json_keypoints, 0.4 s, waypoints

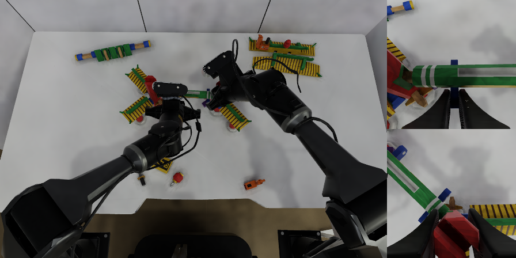R 421 -71 129, 38 30 -87, 63 -77 1, 30. L 403 53 87, 68 -1 -73, -5 -100 -4, 8. Camera 121 4 750, 29 0 -96, 0 -100 0
{"right": {"points": [375.1, -106.8, 233.6, 405.2, -51.3, 128.5, 436.9, -89.9, 129.1]}, "left": {"points": [321.4, 54.1, 174.8, 402.7, 39.0, 86.6, 404.1, 67.3, 87.7]}}

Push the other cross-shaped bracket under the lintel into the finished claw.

{"right": {"points": [380.3, -100.9, 234.8, 420.1, -55.5, 130.6, 433.1, -70.8, 130.8]}, "left": {"points": [321.3, 54.0, 174.8, 402.8, 43.2, 86.8, 403.8, 63.2, 87.6]}}
